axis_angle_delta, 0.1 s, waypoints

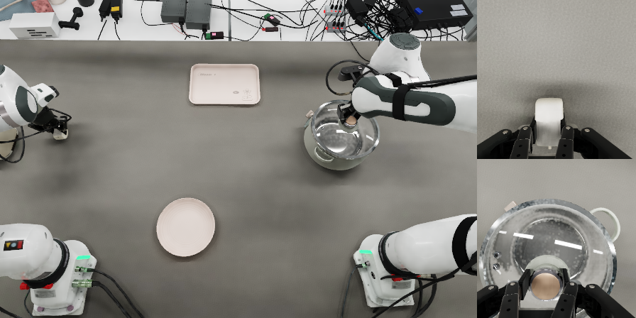R 441 -429 193, 1 -1 -100, 21 -98 1, 48. L 488 661 25, 0 0 -100, 12 -99 0, 32. Camera -77 -10 1032, 40 -3 -92, -2 -100 3

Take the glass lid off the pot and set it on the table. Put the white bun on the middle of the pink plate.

right position: -0.4 0.3 3.4; rotation: 0.64 0.61 0.47 0.9; gripper: 0.8
left position: -0.1 -0.1 5.6; rotation: 0.18 0.77 0.62 0.4
